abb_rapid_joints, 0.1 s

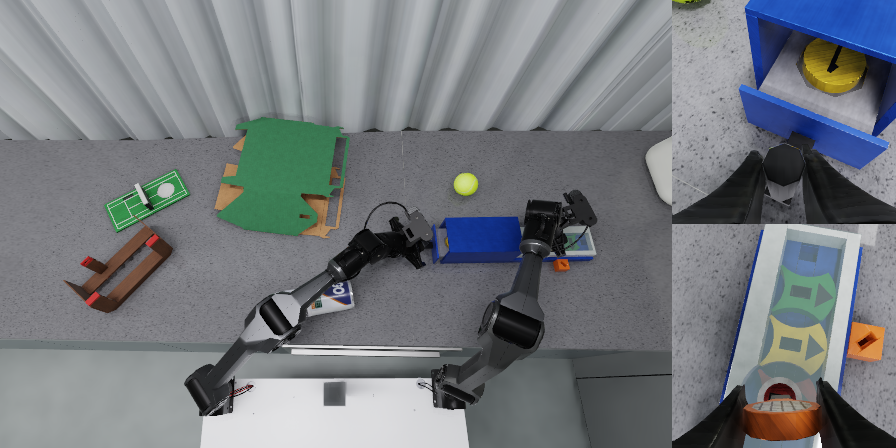R joints -23 105 -95 -25 67 61, 352 -567 100, 11 -49 -86, -98 -21 0, 35. L joints -54 138 -134 -14 43 18, 356 -243 64, 31 -67 -67, -91 -41 -1, 20. Camera -1 -4 1056, 38 -1 -92, -3 -100 0
T_ROB_R: MoveAbsJ [-23.2,104.7,-94.7,-25.5,67.0,61.4], vmax, fine, tool0;
T_ROB_R: g_MoveTo 35.5;
T_ROB_L: MoveAbsJ [-54.0,137.6,-133.6,-13.9,43.1,17.6], vmax, fine, tool0;
T_ROB_L: g_MoveTo 19.5;

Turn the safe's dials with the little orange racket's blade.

T_ROB_R: MoveAbsJ [-24.7,103.1,-93.0,-21.3,62.9,49.8], vmax, fine, tool0;
T_ROB_R: g_MoveTo 0.0;
T_ROB_L: g_MoveTo 0.0;
